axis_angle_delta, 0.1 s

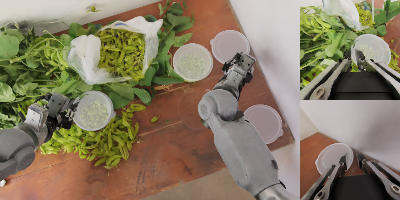R 632 -304 10, 72 -42 -56, -50 -86 0, 30. L 470 214 76, 60 -35 -71, -50 -87 0, 13. Camera 103 6 1284, 29 -1 -96, -2 -100 0

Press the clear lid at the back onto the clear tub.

right position: -0.1 0.3 -0.3; rotation: 0.19 0.64 0.74 0.6; gripper: 2.0
left position: -0.2 0.0 -0.3; rotation: 0.13 0.95 -0.28 0.2; gripper: 0.4
